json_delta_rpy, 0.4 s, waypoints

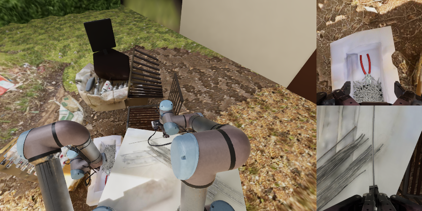R 498 -46 63, 0 0 -100, 98 19 0, 3. L 405 524 -245, 3 -13 -99, 7 99 -12, 88. Camera -106 20 974, 71 -2 -71, -4 -100 -1

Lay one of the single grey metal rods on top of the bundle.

{"right": {"position": {"x": -146.6, "y": -90.9, "z": -0.4}, "rotation": {"roll": 0.1, "pitch": -0.1, "yaw": -38.6}, "grip": 0.00}, "left": {"position": {"x": 0.1, "y": -0.2, "z": 0.0}}}
